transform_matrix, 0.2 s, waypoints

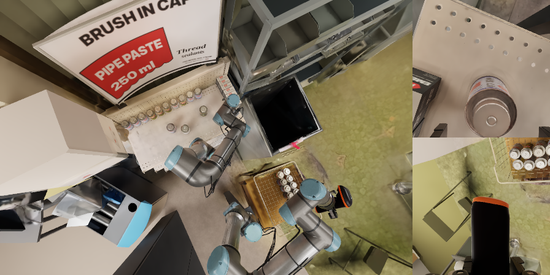R 363 -174 519, 45 -59 -67, 35 81 -48, 40. L 208 552 128, -5 13 -99, -93 -36 0, 88. Camera -73 251 1365, 6 14 -99, 90 -44 -1
right matrix: -0.825 0.346 0.447 0.363 0.018 0.807 -0.591 -0.174 -0.566 -0.479 -0.671 0.519; gripper: 0.040
left matrix: 0.359 -0.932 -0.049 0.208 -0.923 -0.363 0.131 0.552 -0.140 -0.002 -0.990 0.128; gripper: 0.088

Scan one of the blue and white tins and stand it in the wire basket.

right matrix: -0.825 0.346 0.447 0.364 0.018 0.806 -0.591 -0.174 -0.566 -0.479 -0.671 0.519; gripper: 0.000
left matrix: 0.355 -0.934 -0.031 0.208 -0.931 -0.357 0.083 0.553 -0.088 -0.001 -0.996 0.107
